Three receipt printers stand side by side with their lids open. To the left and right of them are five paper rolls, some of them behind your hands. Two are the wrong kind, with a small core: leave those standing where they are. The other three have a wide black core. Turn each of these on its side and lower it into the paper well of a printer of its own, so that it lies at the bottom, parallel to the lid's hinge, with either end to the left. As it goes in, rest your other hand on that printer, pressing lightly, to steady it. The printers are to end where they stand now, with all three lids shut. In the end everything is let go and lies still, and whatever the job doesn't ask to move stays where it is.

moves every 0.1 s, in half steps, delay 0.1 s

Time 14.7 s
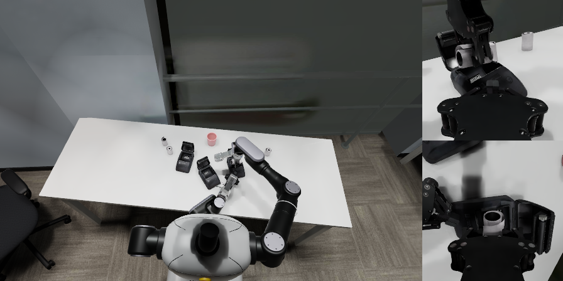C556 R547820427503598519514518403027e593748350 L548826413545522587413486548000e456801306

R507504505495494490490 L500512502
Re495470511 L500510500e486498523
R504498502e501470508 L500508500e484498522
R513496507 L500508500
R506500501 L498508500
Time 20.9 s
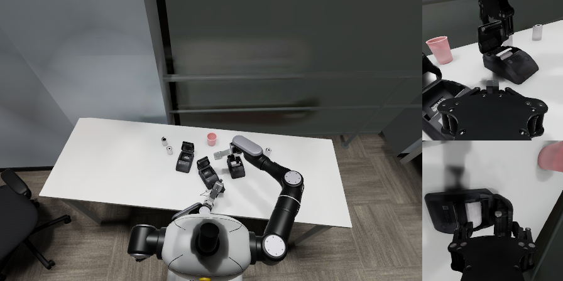C556 R548814434506594534520533408066e594731352 L523821397540528588412485545000e428800299

R512516439484496505500 L427494477498494500500
R509530449486496505500 L451496487
R510542455486498505500 L470498497
R505538469490498503500 L488494501
R505524485 L498488502
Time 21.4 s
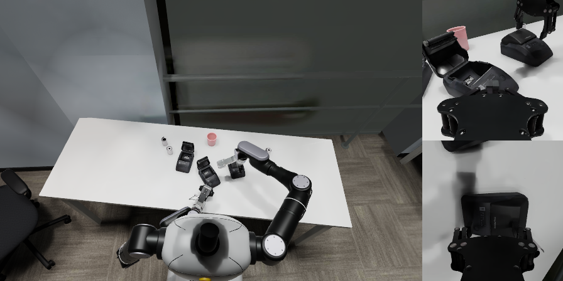C556 R551821420501597522521522405066e601732348 L509823393537530588411485543000e416796293

R500510496 L504486502
L502486504
L502486504
L504486504
L502490502
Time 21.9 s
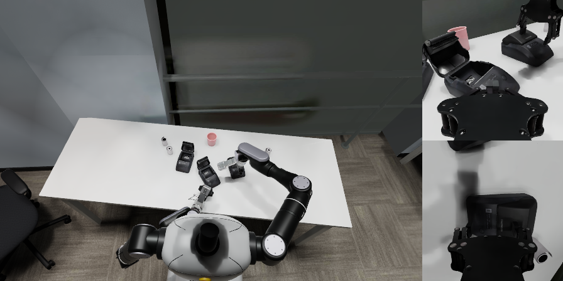C556 R551823419501598521521521404066e602733348 L509822393537530588411485542000e416796293

L502492502
L500494502
hold
hold
hold
